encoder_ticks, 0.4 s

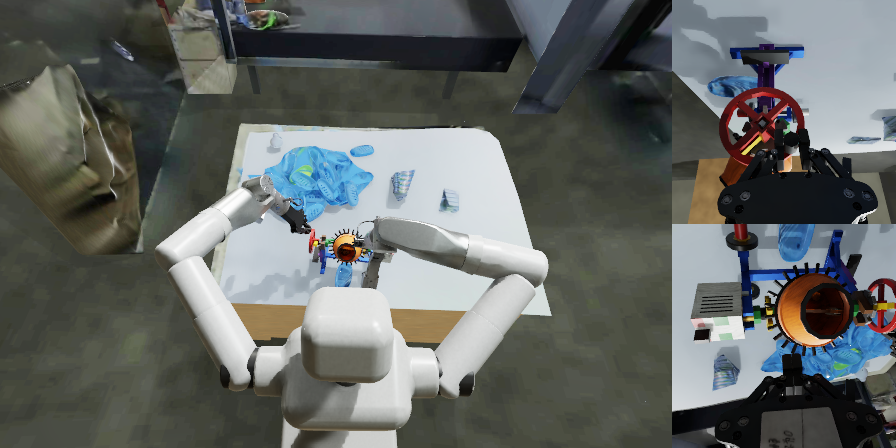R joints 110 40 -94 -117 -4 -10 78, 386 -60 269, 35 12 -93, 1 99 13, 0. L joints -108 35 127 -70 121 -6 64, 493 135 177, -5 -50 -86, 99 -11 0, 13. Camera -122 19 1243, 51 1 -86, 3 -100 1
3297,2500,976,718,2008,1931,2934,0,821,2445,3488,1255,3425,1980,2773,13

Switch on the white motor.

3372,2524,907,823,2091,1767,2940,0,821,2445,3488,1255,3425,1980,2773,2
